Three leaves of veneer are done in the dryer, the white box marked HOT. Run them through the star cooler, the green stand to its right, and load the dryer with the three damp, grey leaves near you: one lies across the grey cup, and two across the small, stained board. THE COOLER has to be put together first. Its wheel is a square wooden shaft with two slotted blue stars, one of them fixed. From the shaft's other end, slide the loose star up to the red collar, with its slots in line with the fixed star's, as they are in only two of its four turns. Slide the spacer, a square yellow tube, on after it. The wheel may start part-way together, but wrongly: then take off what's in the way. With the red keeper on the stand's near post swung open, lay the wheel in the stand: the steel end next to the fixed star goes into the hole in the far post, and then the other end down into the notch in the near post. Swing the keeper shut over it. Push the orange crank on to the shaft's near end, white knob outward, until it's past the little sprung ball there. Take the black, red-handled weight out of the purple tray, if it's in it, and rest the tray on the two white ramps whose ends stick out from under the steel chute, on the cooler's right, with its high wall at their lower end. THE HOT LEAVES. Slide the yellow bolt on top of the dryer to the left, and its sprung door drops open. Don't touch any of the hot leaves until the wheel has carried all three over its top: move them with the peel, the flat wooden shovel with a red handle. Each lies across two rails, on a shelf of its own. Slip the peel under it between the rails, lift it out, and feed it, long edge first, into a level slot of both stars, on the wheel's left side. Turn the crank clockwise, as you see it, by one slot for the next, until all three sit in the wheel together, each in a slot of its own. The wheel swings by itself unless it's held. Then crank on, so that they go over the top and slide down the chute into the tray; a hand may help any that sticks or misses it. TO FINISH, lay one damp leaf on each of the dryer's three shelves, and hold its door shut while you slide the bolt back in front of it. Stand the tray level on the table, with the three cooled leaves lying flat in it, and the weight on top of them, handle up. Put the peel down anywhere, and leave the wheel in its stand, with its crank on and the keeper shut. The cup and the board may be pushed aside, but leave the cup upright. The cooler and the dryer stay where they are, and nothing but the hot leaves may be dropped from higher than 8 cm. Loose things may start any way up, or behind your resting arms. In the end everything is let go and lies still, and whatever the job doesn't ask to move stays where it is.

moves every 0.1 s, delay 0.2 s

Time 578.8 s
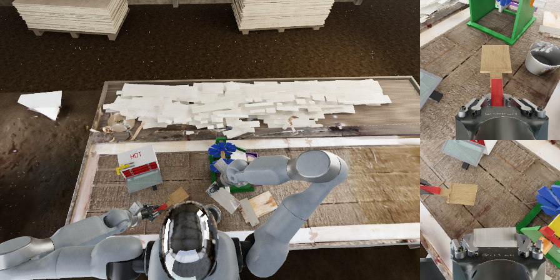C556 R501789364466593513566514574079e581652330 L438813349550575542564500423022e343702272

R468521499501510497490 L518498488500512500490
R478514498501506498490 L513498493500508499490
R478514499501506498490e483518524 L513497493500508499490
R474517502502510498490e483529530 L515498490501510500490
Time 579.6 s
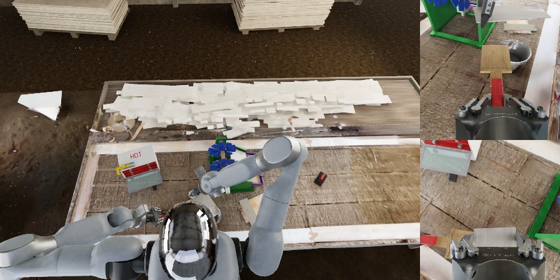C556 R481801365476594523584508554079e561664351 L449813339560575527541500409022e342706274

R468519497500510500490 L502499501
R476513499501507499490 L501499501
R483513500501504499490e493536515 L501499501
R488514501500503500490e504542514 L501499501
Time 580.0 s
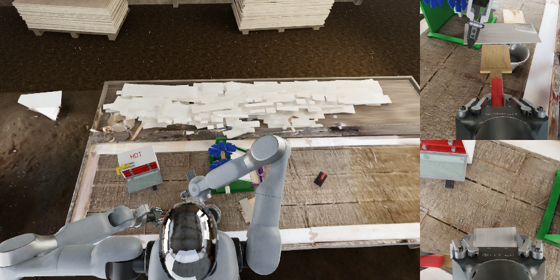C556 R473806366481594528590505544079e555675359 L450812339560575526540500408022e342707275

R490515497499504501490 L501499501
R493510500500503500490 L501499501
R494508499e504530506 L501499501
R496505501e512534505
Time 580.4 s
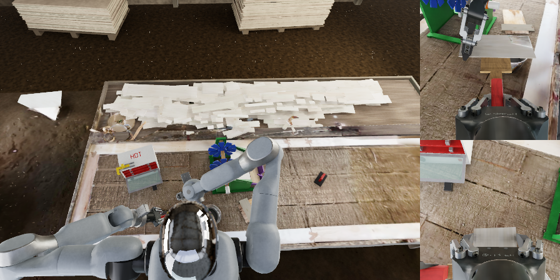C556 R468812366483594530592504539079e553688364 L450812339560575526540500408022e342707275

R498506498
R499505500
R500507500e509528502
R500508500e512535501
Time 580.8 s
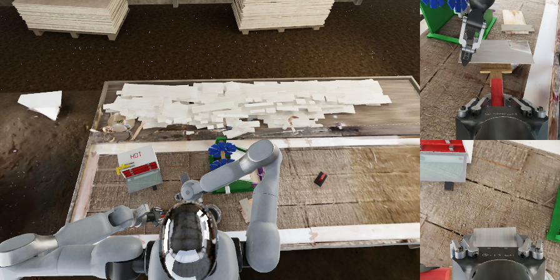C556 R466814366484594530592504539079e555697365 L450812339561575526540500408022e342707275

R499509497
R499504499500501500524
R500501500500501500524e502508500
R499500500500501500521e502507500
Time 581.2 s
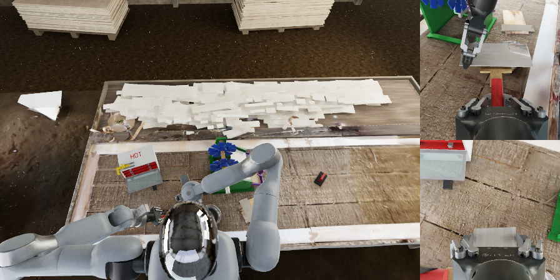C556 R466816366484594530592503539079e558705365 L450812339561575526540500408022e342707275

R500501499500500500507
hold
hold
hold
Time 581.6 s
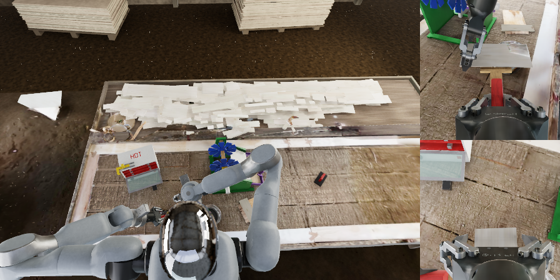C556 R466816366484594531592503538101e559707365 L450812339561575526540500408022e342707275

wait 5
R503486495499501500500
R506472490
R504469492e518501496
R512480486495503500500e526512493
R521489477488507500500
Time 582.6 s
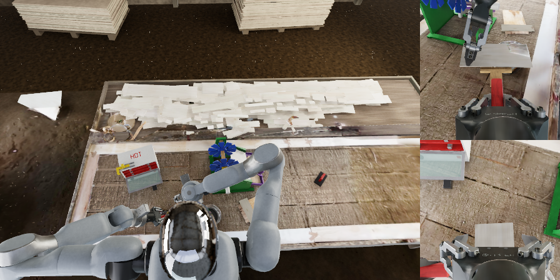C556 R468810364485594530593503537101e562705365 L450812339561575526540500408022e342707275

R517492484490506500500
R519496486492506501494 L491501508500494500490
R526499482490507500494e532515487 L482503515500488500490
R526500483491506500500e532518486 L479505514500488500490
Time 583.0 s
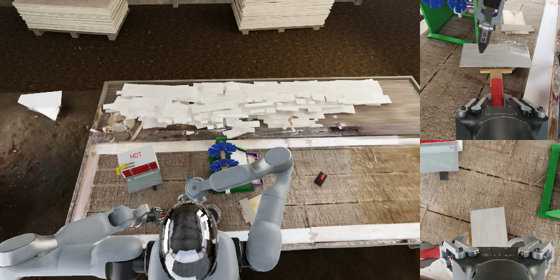C556 R474806357487597520595506530101e570707362 L450812339561575526540500408022e342707275

R525504486495505501500 L480505511499489500490
R530507488498504500500 L480505512499488501490
R535509487498503499500 L479505513500487501490
R522505491e523508485 L487504507500492500490
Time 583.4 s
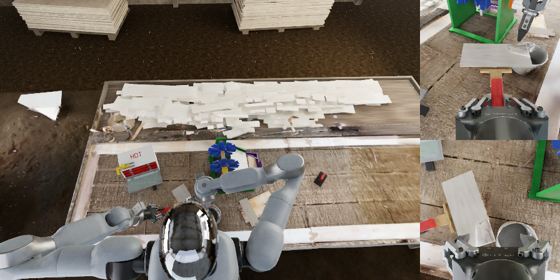C556 R485806351488599511597509521096e583712356 L443813346556575537555499417022e342704273

R523506493500502500494e524509482 L486505506499493501490
R528509494502502501494 L483505510499490501490
R536512491503502500495 L480505512499488501490
R523508492 L486503507500492500490
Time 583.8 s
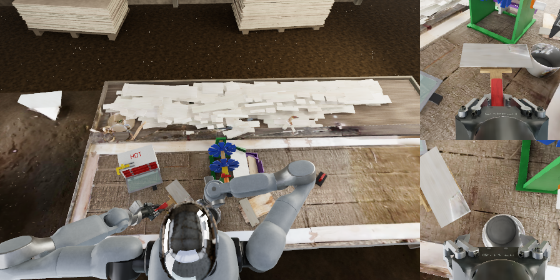C556 R496809348489599512598509518093e593715349 L438814351550575544566499425022e343703272

R523508492501500500500 L487503507500492500490
R529510496504500500500 L485504509500489501490
R537514492504501499500 L483505510500488501490
R523509492 L491503504499493500490
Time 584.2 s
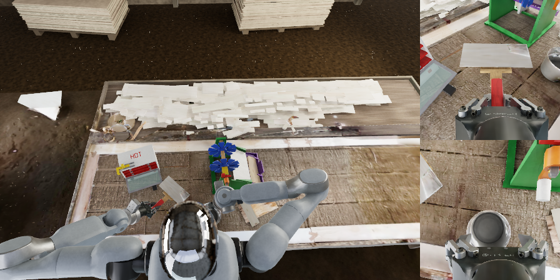C556 R507813347489598516598508517090e603715339 L432815356543575550576500435022e343703272

R523509493502501500494 L492503504499493500490
R528511497505500500494 L489503507500489500490
R536515492504501499500 L488503508500488500490
R524509493 L494503503499493500490
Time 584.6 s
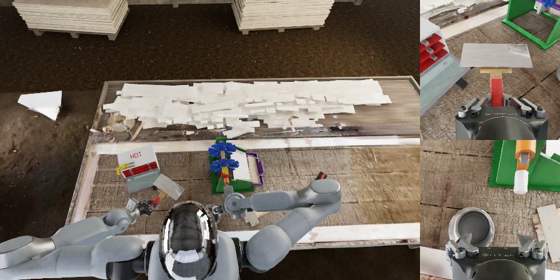C556 R518817346489597523598507518087e613716327 L427816359536575555584500446022e343703273

R524509493502500500500e517503462 L494502503500493500490
R529510496505499500500e519502451 L492502505500490500490
R537515490504501499500 L491503505499488500490
R523510492 L495503502500493500490
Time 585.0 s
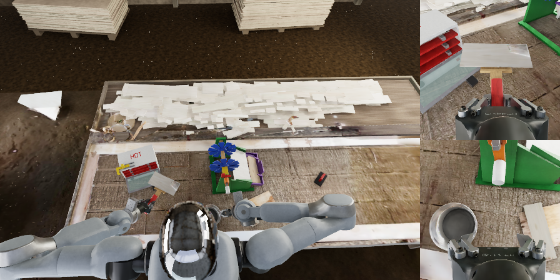C556 R529821344489595529598506519084e621716312 L423816362528575560591500458022e342705274

R523510491502500500494 L496502503500493500490
R529510495505498500494 L493503503499489500490
R539515488504500499495 L494502504500488500490
R526510493 L497501502500493500490
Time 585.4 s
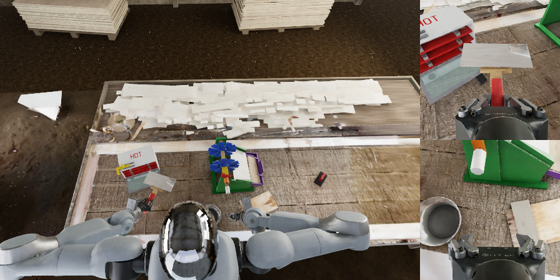C556 R539825342488593535598504521081e625714295 L420817365519575563596499471022e342708276

R526511490502499499500 L497502501500493500490
R529510491505495500500 L494502503500490500490
R539515484504497499500 L495503502499488500490
R528511489 L497502500499493500490
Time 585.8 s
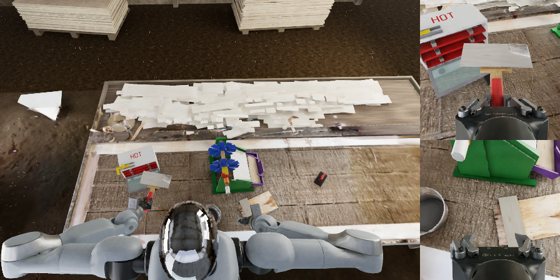C556 R549829340487590541597503525078e627710278 L418818367511575565599499485022e342712278

R524509488502497499495e496485481 L499500502500494500490
R521507489504493500495e495482481 L496500503501492500490
R527509485503495498500 L498501503501492500490
R522507489503496498500 L497502501500494500490
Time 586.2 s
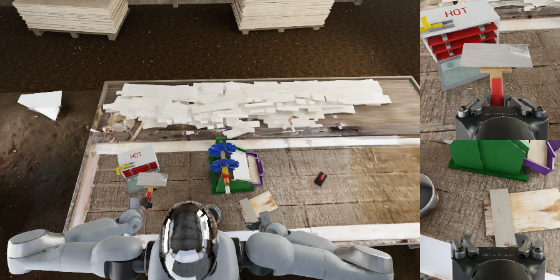C556 R557832336485588544595502530077e626705265 L416819368503576565600500496022e343716281

R517506490502497499500 L498502500499495500490
R514505492501498500500 L497501501499496501490
R508503496 L496501503500492500490
R505502499 L493501505501489500490e504520505
